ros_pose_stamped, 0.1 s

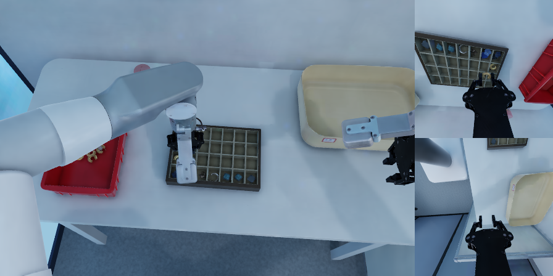R 383 -294 269, 0 -1 -100, 100 2 0, 29. L 476 122 78, 0 1 -100, -19 98 1, 24. Camera 122 37 862, 45 4 -89, 9 -100 0
right_pose: {position: {x: 0.3829, y: -0.2941, z: 0.2686}, orientation: {x: 0.701, y: 0.713, z: -0.003, w: 0.001}}
right_gripper: {position: 0.0295}
left_pose: {position: {x: 0.4760, y: 0.1216, z: 0.0780}, orientation: {x: 0.094, y: -0.996, z: -0.003, w: 0.001}}
left_gripper: {position: 0.0236}

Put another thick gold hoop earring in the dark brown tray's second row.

right_pose: {position: {x: 0.3829, y: -0.2941, z: 0.2684}, orientation: {x: 0.701, y: 0.713, z: -0.003, w: 0.001}}
right_gripper: {position: 0.0298}
left_pose: {position: {x: 0.4736, y: 0.1152, z: 0.0761}, orientation: {x: 0.088, y: -0.996, z: -0.002, w: 0.003}}
left_gripper: {position: 0.0191}
